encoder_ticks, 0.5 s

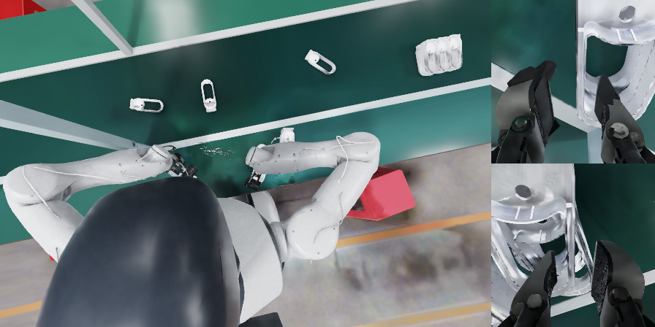R joints -11 -36 -27 -123 -80 -54 43, 228 -188 74, 2 1 -100, 54 84 2, 29. L joints -10 -56 48 -107 67 -35 -26, 300 191 74, 1 -1 -100, -67 74 -1, 29. Camera 176 -120 1069, 6 -2 -100, -20 -98 0
1920,1640,1740,646,1135,1435,2540,29,1935,1411,2597,827,2815,1652,1751,29

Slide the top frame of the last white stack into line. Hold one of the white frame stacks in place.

1974,1606,1666,660,1162,1479,2531,8,1951,1402,2599,838,2816,1657,1748,7
